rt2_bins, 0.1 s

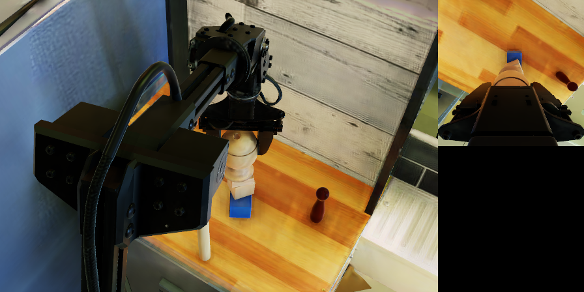R 358 110 135, 0 1 -100, 54 -84 -1, 49. Camera 3 -112 667, 50 35 -79, 58 -82 0

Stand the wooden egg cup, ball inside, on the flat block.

0 128 128 128 129 126 128 223
